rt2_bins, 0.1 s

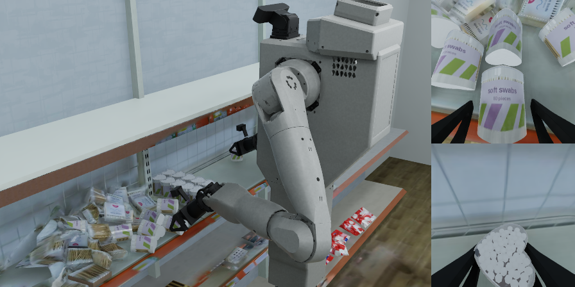R 563 -431 56, 89 -13 -44, -14 -99 1, 49. L 351 257 31, 70 11 -71, 15 -99 0, 75. Camera -678 1473 913, 54 -77 -34, -81 -58 0

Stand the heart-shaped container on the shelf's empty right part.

0 128 128 127 128 128 128 131 128 128 127 128 128 128 36
